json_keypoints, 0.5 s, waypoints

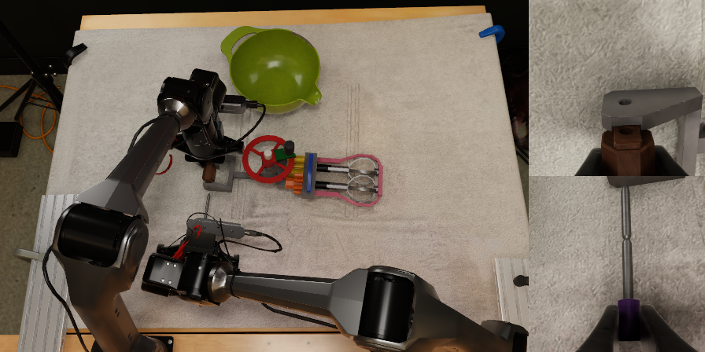R 215 200 28, 65 8 -75, -11 -97 -20, 11. L 367 187 42, -4 0 -100, -10 -99 0, 24. Camera -33 17 968, 37 6 -93, 0 -100 -7
{"right": {"points": [136.8, 190.6, 118.6, 217.0, 215.2, 31.3, 213.5, 184.9, 25.1]}, "left": {"points": [372.1, 186.5, 162.0, 365.0, 165.1, 42.1, 369.5, 208.7, 42.1]}}

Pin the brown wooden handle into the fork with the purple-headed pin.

{"right": {"points": [136.8, 190.6, 118.6, 216.4, 209.8, 30.2, 214.1, 190.3, 26.2]}, "left": {"points": [366.6, 185.8, 147.5, 365.3, 176.2, 27.5, 367.4, 196.1, 27.6]}}
